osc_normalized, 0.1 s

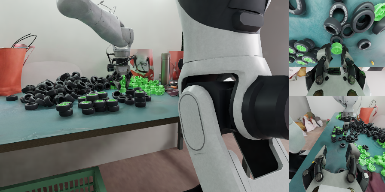R 326 -121 181, 0 100 0, 100 0 0, 63. L 397 179 72, 0 0 -100, 0 -100 0, 31. Camera -503 471 248, 89 -40 -23, -41 -91 0

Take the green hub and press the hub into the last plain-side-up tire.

[0.000, 0.000, 0.000, 0.000, 0.000, 0.000, -0.05, 0.000, 0.001, -0.007, 0.000, 0.000, 0.000, 0.71]
